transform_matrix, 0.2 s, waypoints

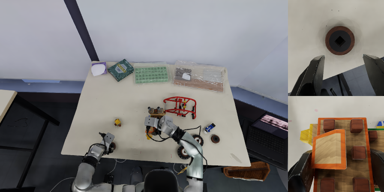R 335 15 126, 6 34 -94, 99 -16 0, 63. L 220 285 66, 24 -11 -97, -40 -92 0, 50. Camera 71 60 1021, 48 2 -88, 4 -100 0
right matrix: 0.149 0.987 0.059 0.335 0.925 -0.161 0.344 0.015 0.349 0.003 -0.937 0.126; gripper: 0.063
left matrix: 0.884 -0.403 0.238 0.220 -0.388 -0.915 -0.108 0.285 0.261 0.003 -0.965 0.066; gripper: 0.050

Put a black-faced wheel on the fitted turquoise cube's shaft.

right matrix: 0.144 0.988 0.059 0.335 0.924 -0.155 0.349 0.015 0.354 0.004 -0.935 0.125; gripper: 0.049
left matrix: 0.876 -0.395 0.276 0.229 -0.380 -0.919 -0.110 0.287 0.296 -0.009 -0.955 0.070
